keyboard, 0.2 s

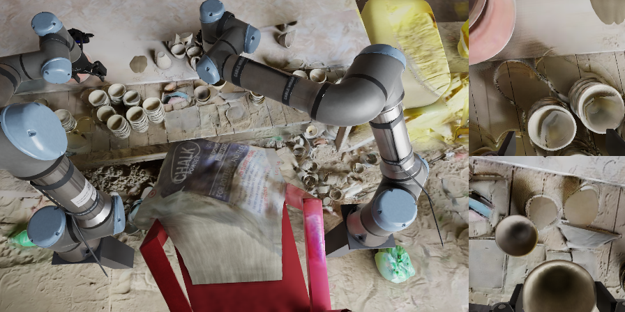R -64 947 780, 0 100 0, 95 0 30, 71. L -542 947 775, -1 99 15, 100 0 5, 88. Camera 1119, 0 90 43, 100 0 0

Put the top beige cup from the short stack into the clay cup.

R> a22 f6 s7 e5 x40 L> a55 f8 s4 k2
